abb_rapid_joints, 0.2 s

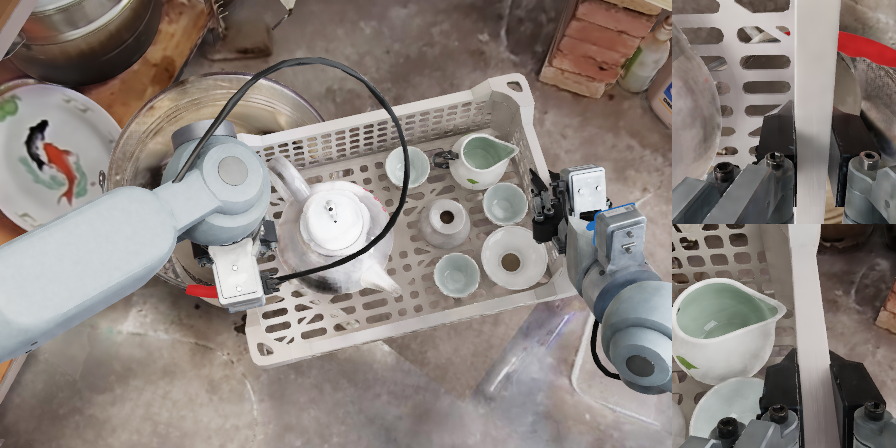R joints -99 27 35 140 78 -21 50, 410 -306 404, 79 -7 -60, -9 -100 -1, 13. L joints -46 -61 88 -105 3 -23 66, 425 66 394, 6 0 -100, 10 100 1, 13. Camera 122 52 1444, 28 -10 -95, -32 -95 0
T_ROB_R: MoveAbsJ [-98.7,27.1,35.4,139.9,78.1,-20.5,49.6], vmax, fine, tool0;
T_ROB_R: g_MoveTo 12.7;
T_ROB_L: MoveAbsJ [-46.1,-60.6,88.2,-104.6,3.0,-22.6,65.7], vmax, fine, tool0;
T_ROB_L: g_MoveTo 12.6;

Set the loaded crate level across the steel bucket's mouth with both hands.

T_ROB_R: MoveAbsJ [-84.7,27.8,23.9,137.7,79.4,-22.7,53.6], vmax, fine, tool0;
T_ROB_R: g_MoveTo 0.0;
T_ROB_L: MoveAbsJ [-45.8,-59.4,88.5,-101.4,4.0,-26.2,64.7], vmax, fine, tool0;
T_ROB_L: g_MoveTo 0.0;
